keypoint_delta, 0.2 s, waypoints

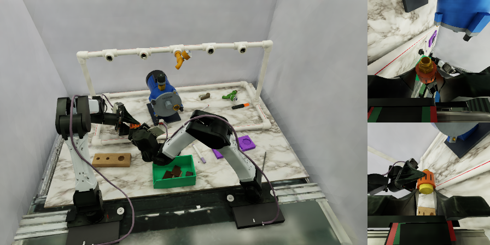R -214 769 725, -29 14 95, 61 79 7, 37. L -230 774 770, 91 36 20, 33 -93 18, 52. Camera 886, 0 70 72, 100 0 0

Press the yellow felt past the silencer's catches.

R501499498495492501507507502 L500500500487537492514461506
